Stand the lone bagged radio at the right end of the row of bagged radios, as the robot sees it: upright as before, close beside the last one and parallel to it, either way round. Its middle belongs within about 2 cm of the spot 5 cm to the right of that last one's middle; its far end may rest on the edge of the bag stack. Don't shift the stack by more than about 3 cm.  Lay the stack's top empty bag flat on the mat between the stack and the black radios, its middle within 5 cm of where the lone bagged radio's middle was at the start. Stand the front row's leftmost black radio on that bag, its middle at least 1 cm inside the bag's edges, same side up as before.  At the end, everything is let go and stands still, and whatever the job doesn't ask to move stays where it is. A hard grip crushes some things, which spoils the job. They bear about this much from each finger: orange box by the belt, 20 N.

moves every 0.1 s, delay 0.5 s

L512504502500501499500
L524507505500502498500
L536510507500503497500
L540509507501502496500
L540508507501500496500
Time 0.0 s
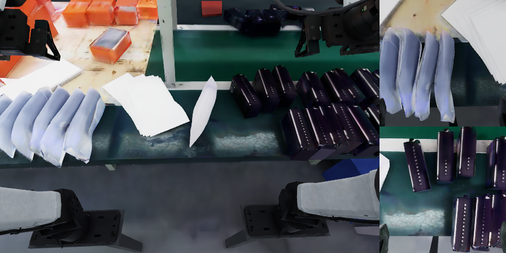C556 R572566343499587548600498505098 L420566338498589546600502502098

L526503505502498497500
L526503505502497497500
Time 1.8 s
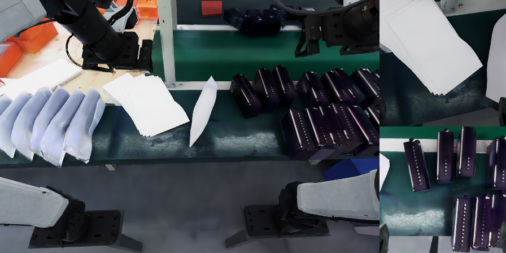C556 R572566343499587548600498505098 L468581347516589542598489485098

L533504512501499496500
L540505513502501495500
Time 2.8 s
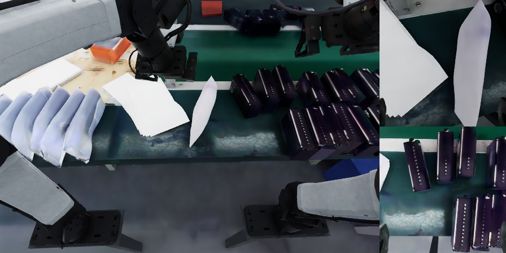C556 R572566343499587548600498505098 L493591352524589539597483480098

L522497506501501496500
L519498505501501496500
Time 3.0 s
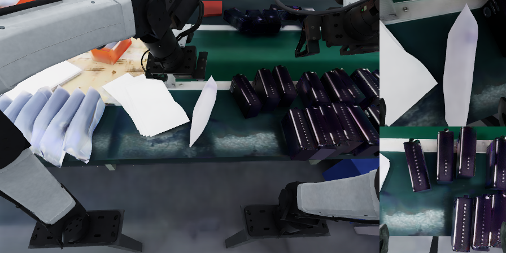C556 R572566343499587548600498505098 L500593353526589538596481479098

L517497505501500497500
L516497504501500497500
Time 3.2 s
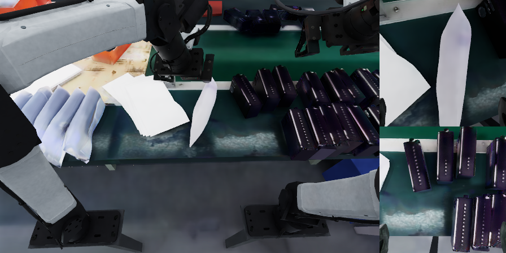C556 R572566343499587548600498505098 L503594354527589538596481478098

L515496504501501497500
L515497504500501497500
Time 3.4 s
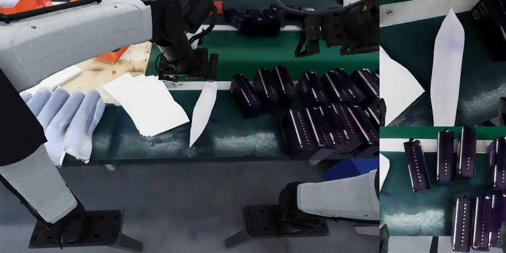C556 R572566343499587548600498505098 L506595355528588538595479477098

L513497504500501497500
L511496503
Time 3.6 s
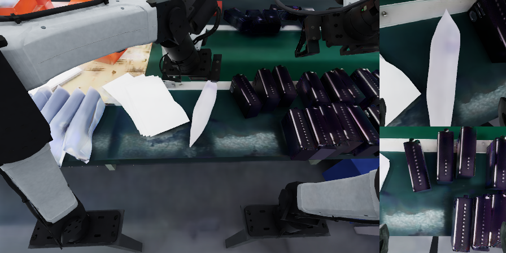C556 R572566343499587548600498505098 L508595355529588538595479477098

L509496501
L508495500
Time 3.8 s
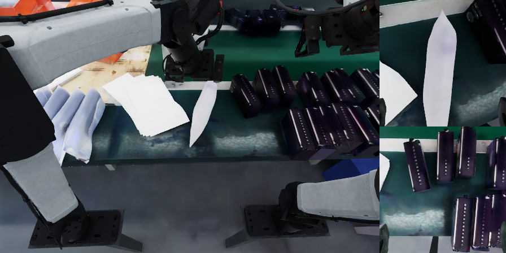C556 R572566343499587548600498505098 L510596356529588538595478477098

L507495501
L507495501
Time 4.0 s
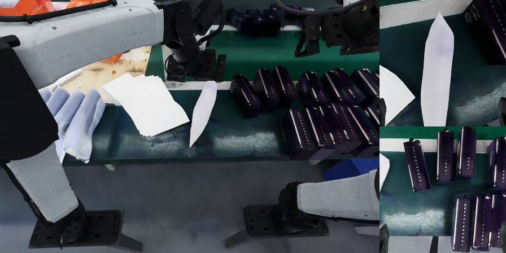C556 R572566343499587548600498505098 L511596356530587539595478476098

L506495501
L505496500
